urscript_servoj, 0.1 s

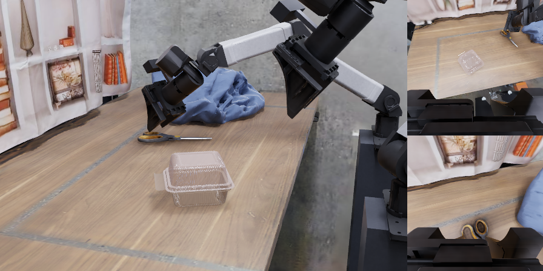R joints 24 150 133 -29 32 30, 608 -59 43, 76 -25 -60, -33 -95 -2, 52. L joints 24 55 64 -66 22 29, 201 292 206, 63 -13 -77, -20 -98 1, 74. Camera 139 1160 419, 26 -92 -30, -96 -27 -1
servoj([0.4211, 2.6114, 2.3265, -0.5099, 0.5613, 0.5251]) # right
rq_move(75) # right
servoj([0.4207, 0.9591, 1.1255, -1.1474, 0.3837, 0.4997]) # left
rq_move(1) # left

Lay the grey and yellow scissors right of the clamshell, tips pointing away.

servoj([0.4045, 2.6263, 2.3482, -0.5138, 0.5797, 0.5376]) # right
rq_move(0) # left
